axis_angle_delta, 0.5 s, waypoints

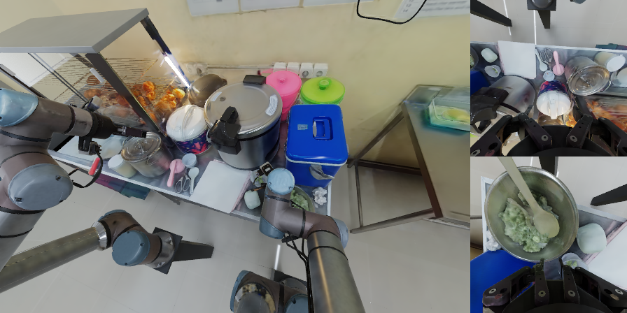R 406 -175 124, 31 2 -95, -25 97 -7, 34. L 372 378 432, 50 2 -87, -3 100 0, 88. Camera 122 -164 847, 47 27 -84, 29 -95 -14

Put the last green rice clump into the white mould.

right position: -2.9 -5.5 0.2; rotation: 0.10 0.42 -0.90 18.6; gripper: 3.4
